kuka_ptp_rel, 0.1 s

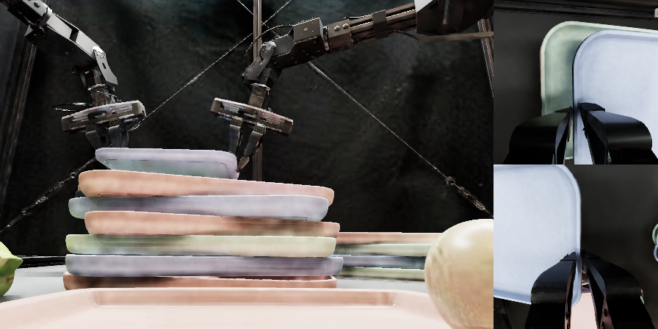R joints -26 27 -27 -3 69 67, 257 39 183, 16 30 -94, -3 -95 -31, 4. L joints 60 -13 24 -9 66 -25, 280 271 189, 13 -27 -95, -1 -96 27, 5. Camera -310 15 36, 97 1 26, 0 -100 1

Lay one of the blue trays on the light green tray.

R: PTP_REL {A1 0.43, A2 1.82, A3 -2.37, A4 -0.47, A5 0.73, A6 1.06}
R: GRIP(0.0)
L: PTP_REL {A1 1.58, A2 0.05, A3 0.80, A4 -0.68, A5 -0.40, A6 2.63}
L: GRIP(0.0)
